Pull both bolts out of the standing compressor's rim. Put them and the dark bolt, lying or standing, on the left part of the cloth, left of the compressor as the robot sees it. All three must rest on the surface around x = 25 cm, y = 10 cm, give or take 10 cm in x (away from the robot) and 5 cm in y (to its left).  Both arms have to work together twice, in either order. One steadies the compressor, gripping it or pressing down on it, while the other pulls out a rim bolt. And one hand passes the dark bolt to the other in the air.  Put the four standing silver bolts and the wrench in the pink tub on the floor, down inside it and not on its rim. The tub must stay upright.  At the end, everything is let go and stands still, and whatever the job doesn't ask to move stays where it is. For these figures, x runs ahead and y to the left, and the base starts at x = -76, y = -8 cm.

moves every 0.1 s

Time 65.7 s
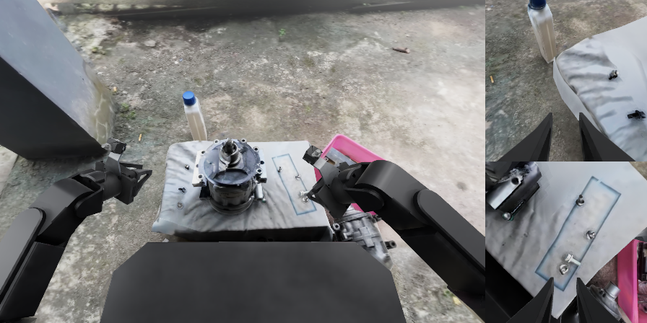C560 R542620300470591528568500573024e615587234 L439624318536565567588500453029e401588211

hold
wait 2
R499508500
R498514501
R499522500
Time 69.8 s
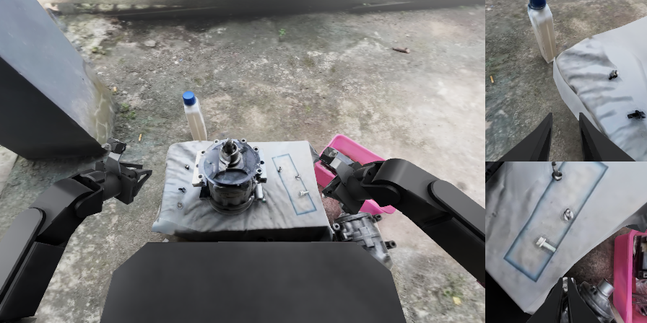C560 R555627304467591525566503575004e624578235 L439624318536565567588500453029e401588211

R559509530502502497496
R558512529501502497496
R556514529502502498496
R554518530
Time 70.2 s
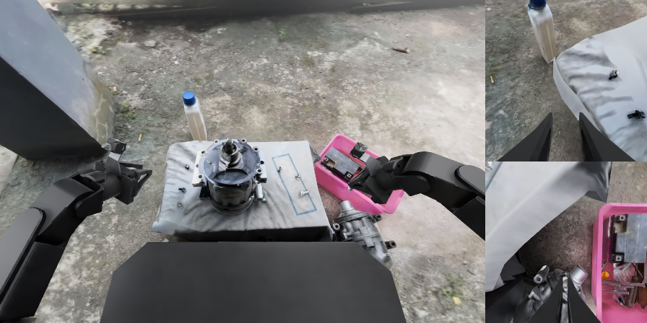C560 R577635312468592524566503575004e630569237 L439624318536565567588500453029e401588211

R553521530501501498496
R548524535500501497496
R543528539500502496496
R532533539500502498496
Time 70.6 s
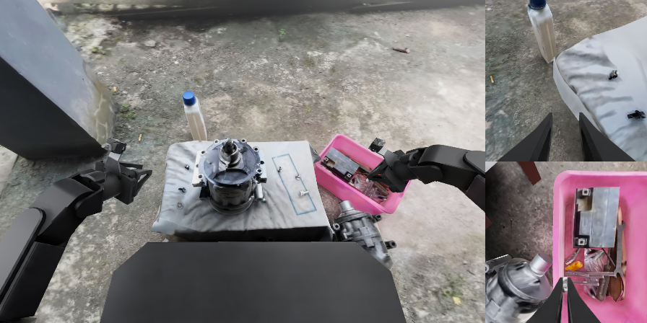C560 R597646323472593524566500575004e629567246 L439624318536565567588500453029e401588211

R522537538499501499496
R517539531
R514538527499501500496
R506538515
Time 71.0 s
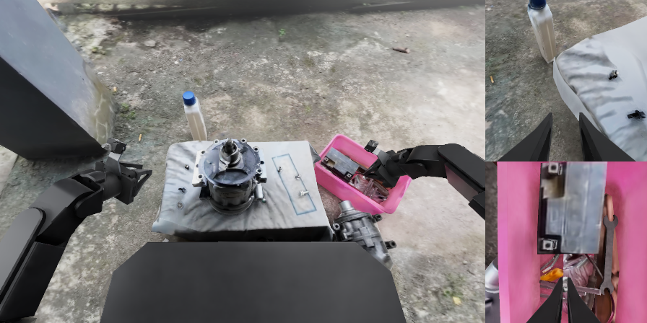C560 R604663332472593523566501575004e621571262 L439624318536565567588500453029e401588211

R501536510
R496525506
R496515507
R496503511
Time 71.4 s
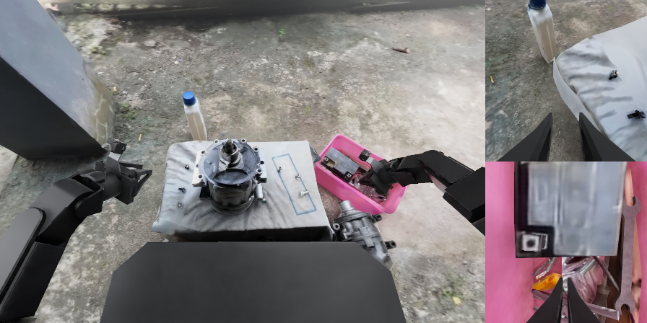C560 R606674331473594521567502574004e614573270 L439624318536565567588500453029e401588211

R493496513
R491494514502498500496
R490494514503498501496
R489493514503498501514
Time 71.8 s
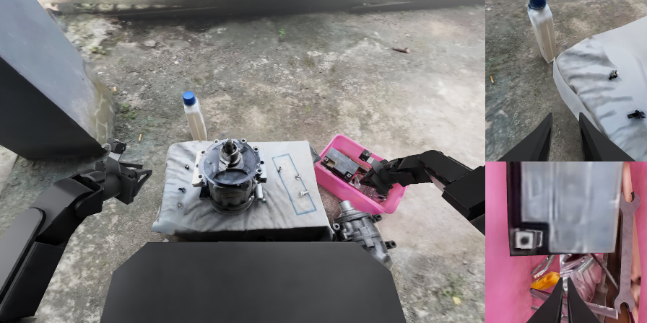C560 R606674331474594521568502574005e613572271 L439624318536565567588500453029e401588211

R490494513503498500514
R490495512503498501511
R490495509
R495498505
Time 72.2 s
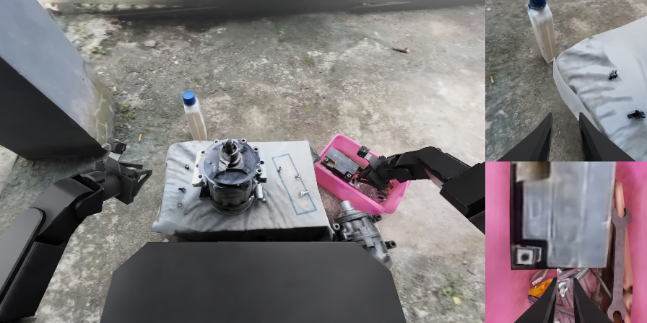C560 R604672334473594523566501575016e613572272 L439624318536565567588500453029e401588211

R498500502
hold
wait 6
R500491500
R500480500
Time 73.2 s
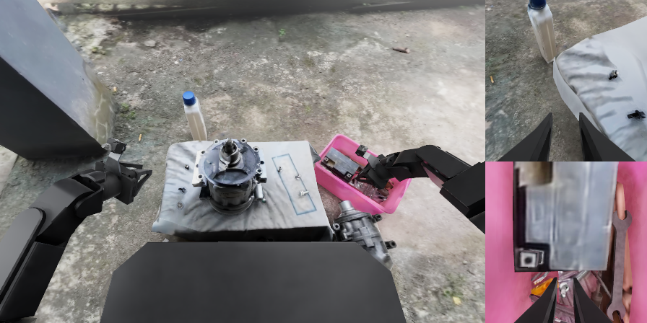C560 R603670335474594522566501575016e614572270 L439624318536565567588500453029e401588211

R496465501
R496460496
R481457496
R467455500503498502500
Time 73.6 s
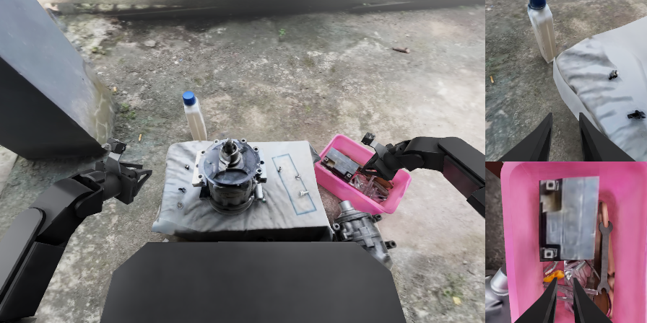C560 R599654334475594522568502573016e622571260 L439624318536565567588500453029e401588211

R455456498503497502507
R451458496503497502507
R448463492503497502506
R448467490503498502500
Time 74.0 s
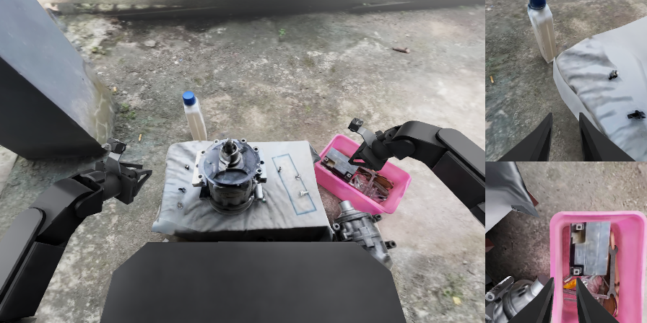C560 R582639334475594523568500573023e622574254 L439624318536565567588500453029e401588211

R441471486503497503500
R435474484503497504500
R434475483502497504500e479526494
R437475483502497504500e477525497
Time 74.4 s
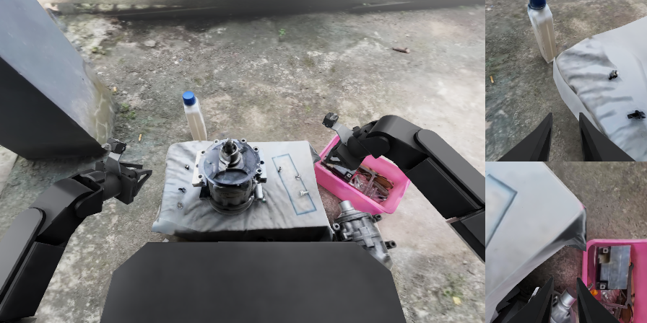C560 R559629329473593524567500574024e616581252 L439624318536565567588500453029e401588211

R437477486505498506500
R440480485505498506500
R440486483506499509500
R440491484508499511500
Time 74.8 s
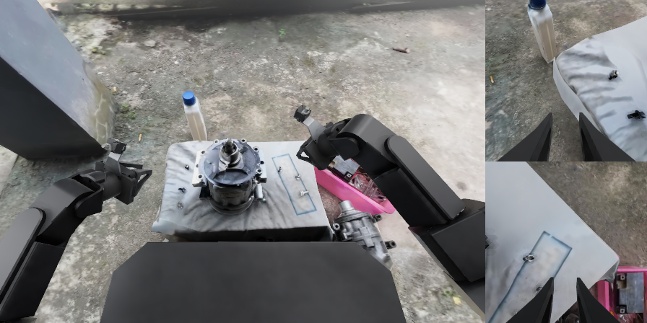C560 R537620327465587534569499573024e606589252 L439624318536565567588500453029e401588211

R454497484505498509500e483515493
R467499487504498507500e489509496
R487501493503499502500
R495503493
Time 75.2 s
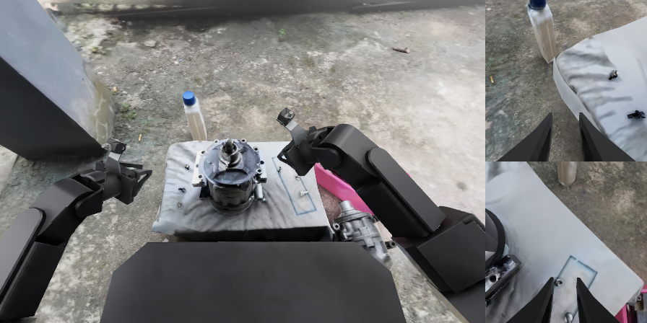C560 R526618325458582539568499573024e601593251 L439624318536565567588500453029e401588211

R497505493
R498505493
R498504493
R498505493
R498504495
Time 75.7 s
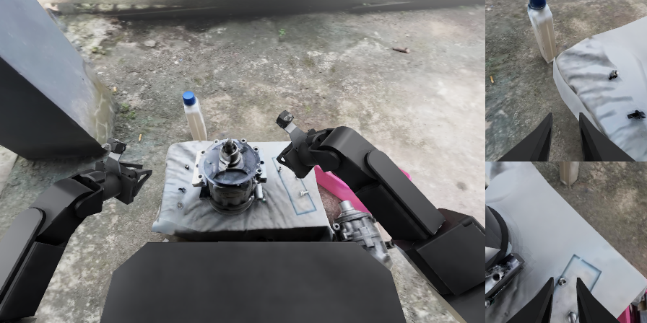C560 R526619324458582539568500574024e601593251 L439624318536565567588500453029e401588211

R500502498
hold
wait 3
R502508498
R503515497
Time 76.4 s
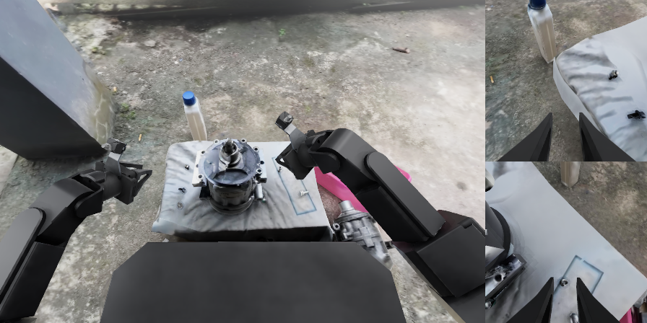C560 R525619323457581539567500574024e601593250 L439624318536565567588500453029e401588211

R505524495
R507529496
R509528497497501498500
R509525498497501498500
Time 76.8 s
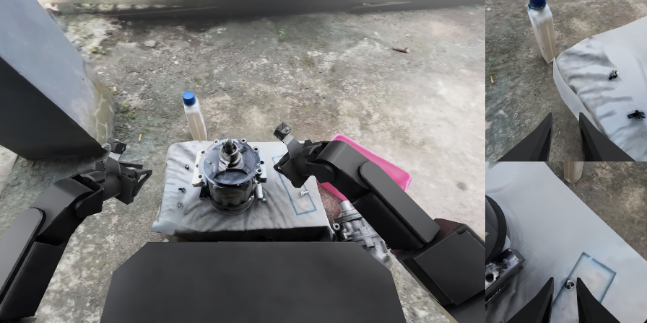C560 R524626322455581539567501574024e601594247 L439624318536565567588500453029e401588211

R508516501498501498500
R508511500498501497500
R507508501
R506507501
R506507501
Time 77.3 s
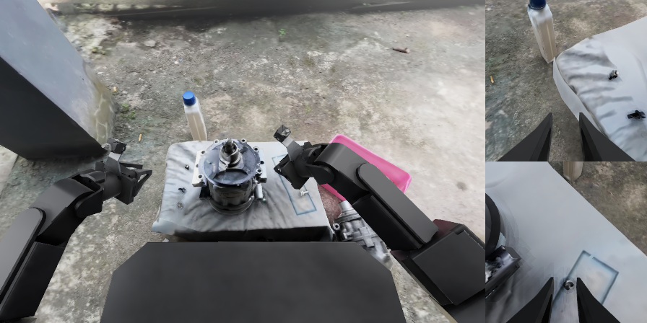C560 R525628322456581539567501574024e601594247 L439624318536565567588500453029e401588211

R506507501
R505506501499501499476
R503503501500500499476
R501502501500500500489
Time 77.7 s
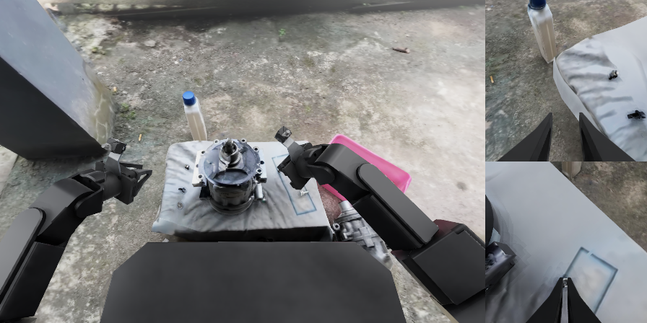C560 R526629322457582538567501574005e601594247 L439624318536565567588500453029e401588211

R501501501
R502502501
R501501501
R501502500
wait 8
R502493501
R503486501
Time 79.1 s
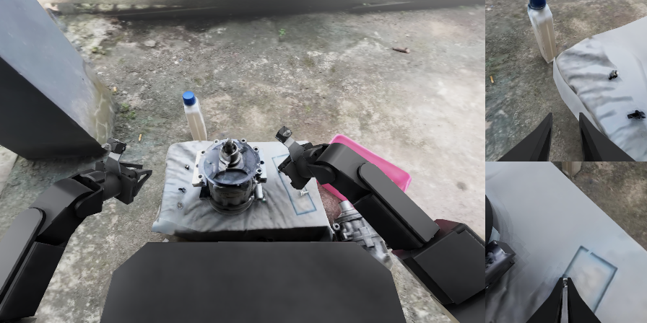C560 R527629321458583537567501574005e602593247 L439624318536565567588500453029e401588211

R514479503500500499496
R523474507501499499496
R540476515502499497496
R550481519501499497496
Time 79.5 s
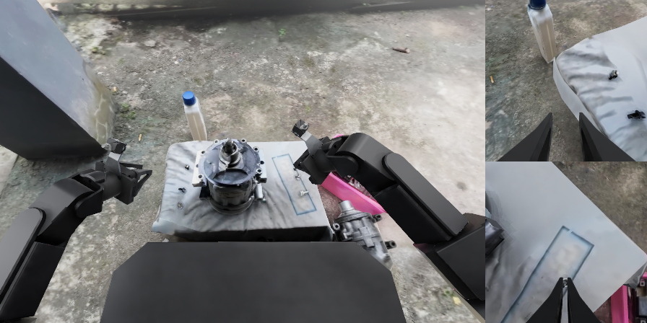C560 R539624322459586532566503575005e610588247 L439624318536565567588500453029e401588211

R559492519500500495496
R562501518498502494496
R559512516497502495496
R556519516498501495496
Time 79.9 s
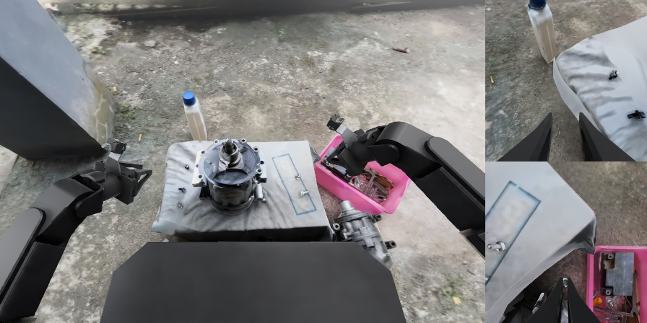C560 R562627327466590528565501576005e621577248 L439624318536565567588500453029e401588211

R555527514496501495496
R554530513496501495496
R554533514496502495496
R552536512496501496496
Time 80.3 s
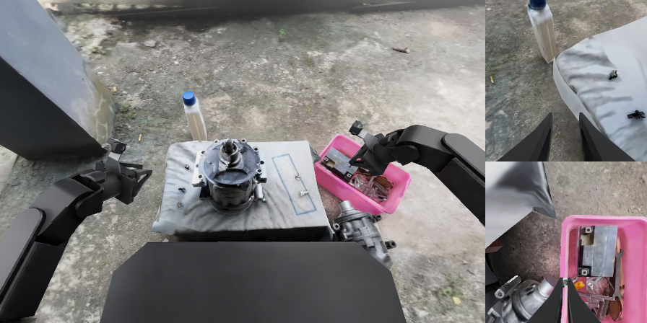C560 R584640331471592524565501576005e624572252 L439624318536565567588500453029e401588211

R550538514498501497496
R550538516498502498496
R540540514498503499496
R530543513499503500496
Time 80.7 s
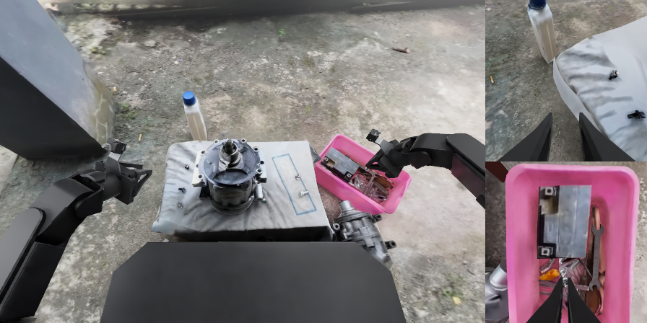C560 R604655336474593525566499575004e622569261 L439624318536565567588500453029e401588211

R510544506
R503542503497501500496
R497530503
R495520504
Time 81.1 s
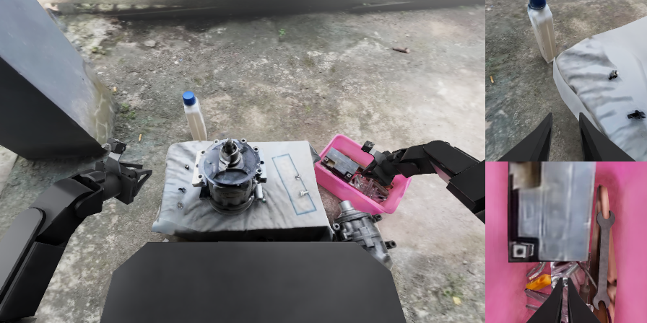C560 R607669336473594523566501575004e614570272 L439624318536565567588500453029e401588211

R496508505
R495502504
R493499506
R492498507
R492498507501499501514
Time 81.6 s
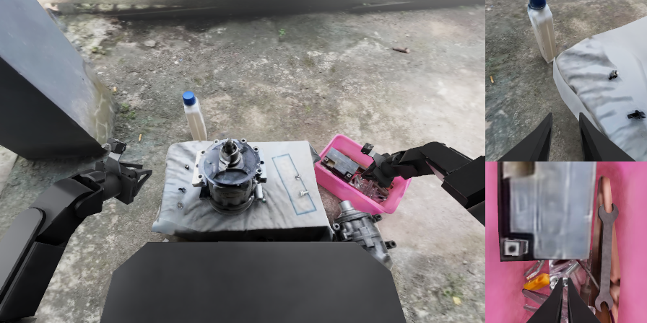C560 R608671335474594522567501574005e612570275 L439624318536565567588500453029e401588211

R492498507501499501514
R492499507502499501511
R493500504
R495501501
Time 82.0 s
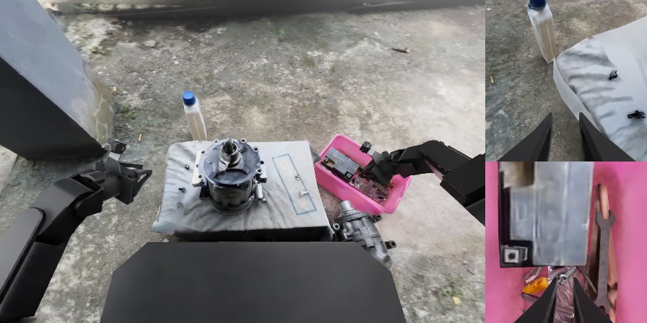C560 R607670337474594523567501574016e612570275 L439624318536565567588500453029e401588211

R496501501
R497501500
R498501500
hold
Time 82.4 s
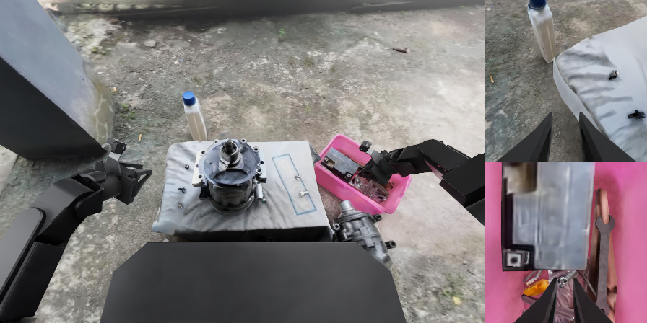C560 R606670337473593523566500575016e612570275 L439624318536565567588500453029e401588211

hold
hold
R500491499
R500481499
R496468498
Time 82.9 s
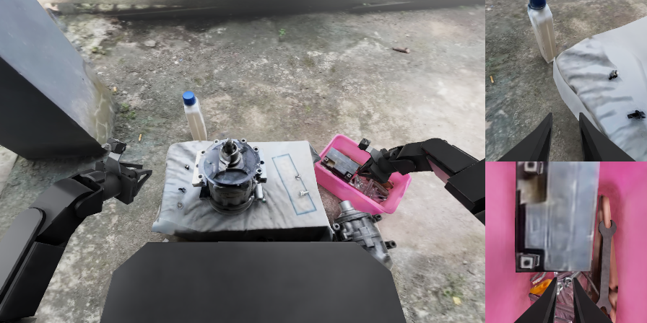C560 R604666337473594522567502574016e615571270 L439624318536565567588500453029e401588211

R492462496
R472461493503497500505
R458463490503497501505
R448464487505497504506
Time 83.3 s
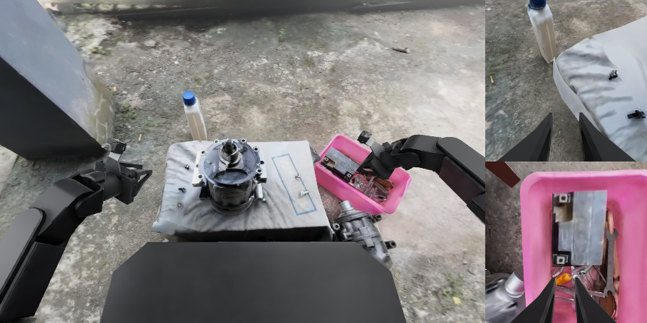C560 R593652333473594522568502573021e622573256 L439624318536565567588500453029e401588211

R447464485506497505500
R450464484508498506505
R451464485510499508500
R449466483508498508500
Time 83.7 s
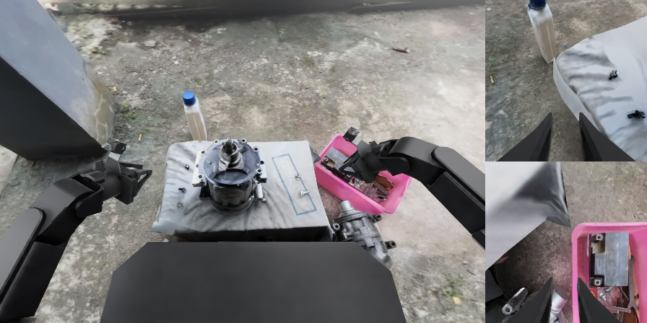C560 R573639327466589531568501573025e622577245 L439624318536565567588500453029e401588211

R448467482507498506500
R444467484506499505500e484522484
R440468483505498505500e478526488
R443470485505499506500
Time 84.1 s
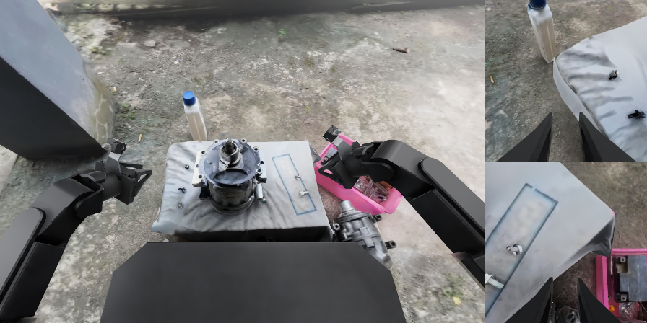C560 R552627320461585536568501573025e617584240 L439624318536565567588500453029e401588211

R451471486504499504500
R463479488503499502500
R470485491503498503500
R485496493
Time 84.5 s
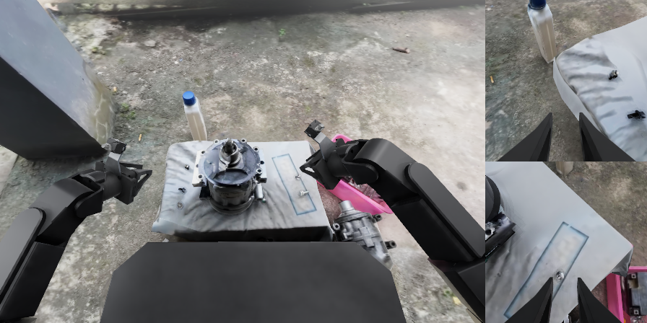C560 R539618318457581539568500574025e611589239 L439624318536565567588500453029e401588211

R496502496
R501504497
R501504497
R501504498
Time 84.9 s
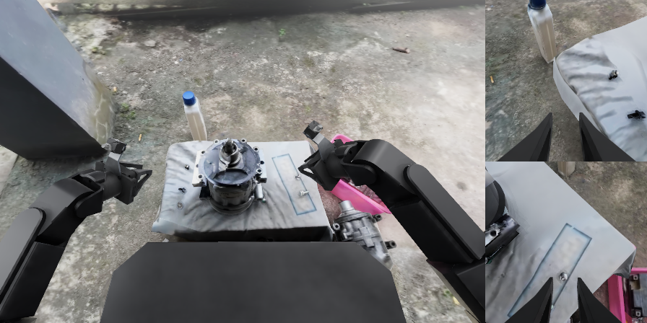C560 R539618317457581539567501574025e610590239 L439624318536565567588500453029e401588211

R501503499
R500502499
R500502499
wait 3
R500509500
R499516499
R500525498
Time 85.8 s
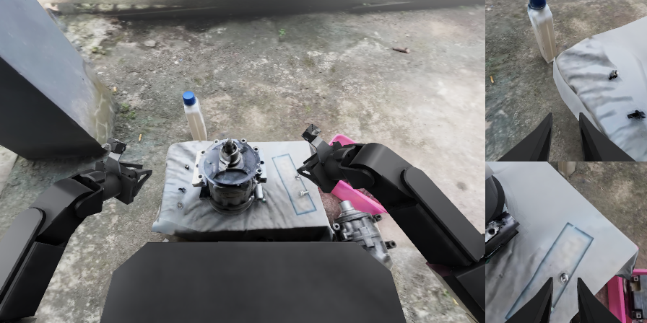C560 R538621317457581540567499574025e610590238 L439624318536565567588500453029e401588211

R501530499497501499500
R501527499497501499500
R501521500
R502514500
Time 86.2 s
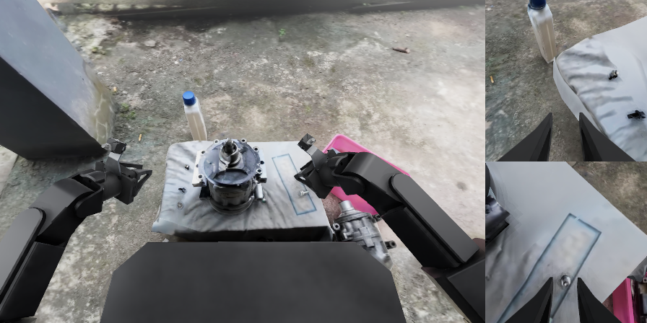C560 R538628316458582539567499574025e609591237 L439624318536565567588500453029e401588211

R502509500
R501506501
R500506501
R500506501
R500505501
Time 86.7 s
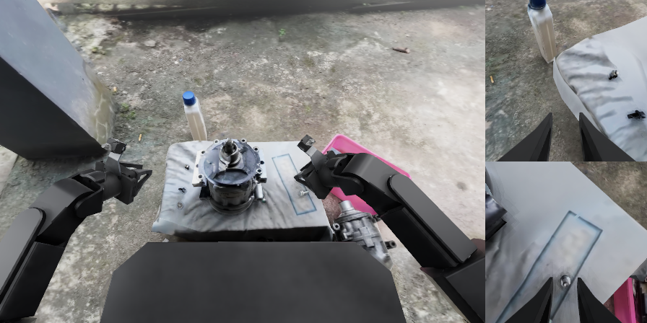C560 R538629316458582538567500574025e609591237 L439624318536565567588500453029e401588211

R501504501499501500474
R501503501500501500474
R500502501500500500488
hold
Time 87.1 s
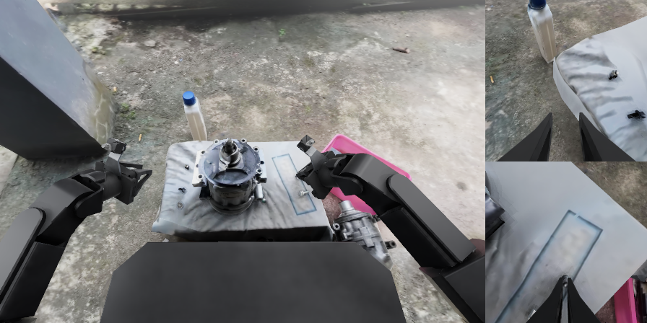C560 R538629316458582539567500574004e609591237 L439624318536565567588500453029e401588211

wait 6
R502494500
R503486500
R515481503500498498496
R527478506500496497496
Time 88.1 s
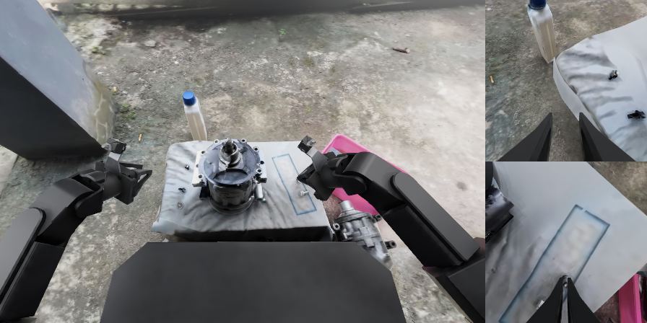C560 R540628314457584532565504576004e611589238 L439624318536565567588500453029e401588211

R550483515501496494496
R560492517500495493496
R566510517498496491496
R567519519497497491496
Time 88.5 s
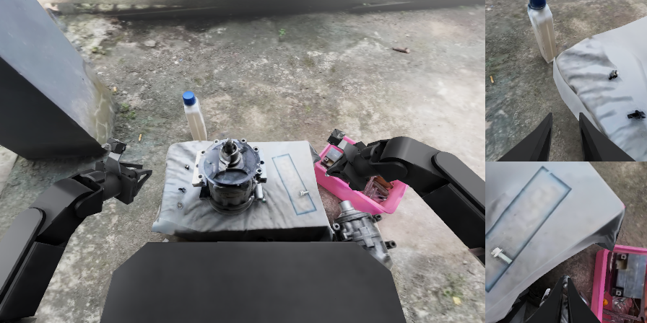C560 R561628318462589526557500582004e622578242 L439624318536565567588500453029e401588211

R563525520496498492496
R561529522496498493496
R559535520496497492496
R559537521495498492496
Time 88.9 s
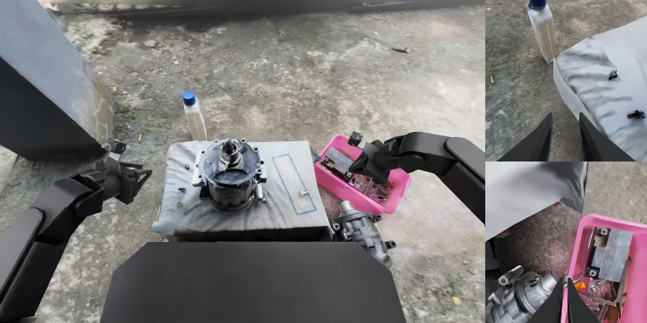C560 R582640325468593519550499586004e625572250 L439624318536565567588500453029e401588211

R558536520494498492496
R556536522495498492496
R542539518495498494496
R533541514495499495496
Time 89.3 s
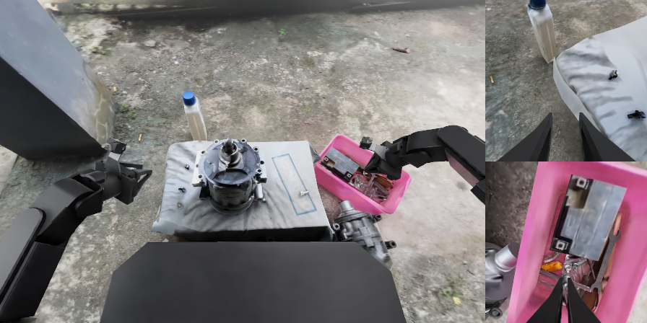C560 R602656332476596513544499590004e621568265 L439624318536565567588500453029e401588211

R520542507496500497496
R512539503497501498496
R506530499
R503520499
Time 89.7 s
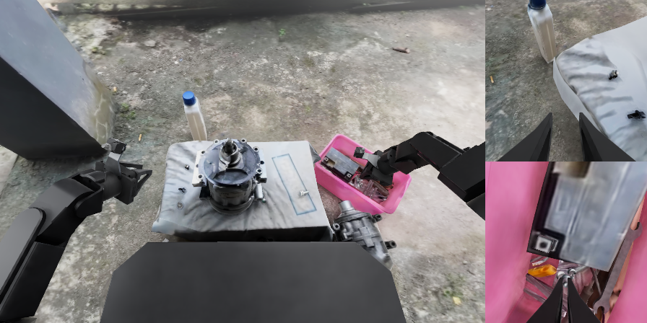C560 R605670333477597509544502590004e611568278 L439624318536565567588500453029e401588211

R504508502
R503501503
R501497505
R501498505
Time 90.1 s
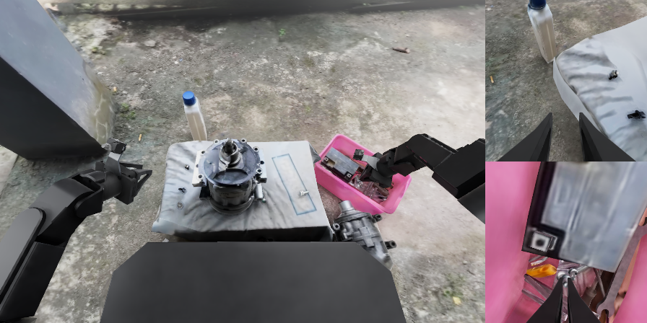C560 R606672332478597509545502589005e609568280 L439624318536565567588500453029e401588211

R500498505501500500514
R500498505501500500514
R498498504501500501511
R499499503
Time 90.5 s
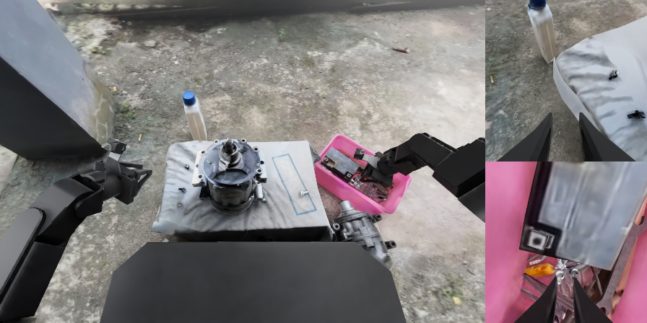C560 R606671333478597509545502589016e609568280 L439624318536565567588500453029e401588211

R499499503
R499500502
hold
hold
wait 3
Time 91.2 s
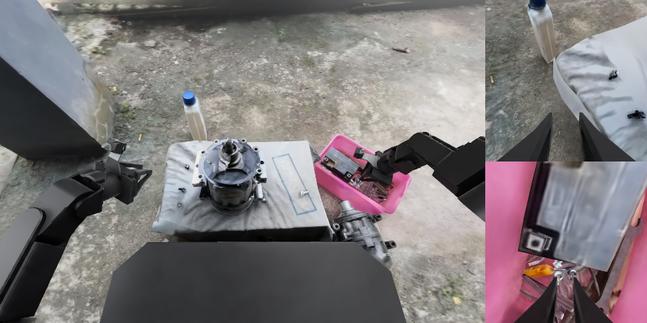C560 R606671334478597510545501589016e609568280 L439624318536565567588500453029e401588211

hold
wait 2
R500490499
R500480499
R492467499503498501500
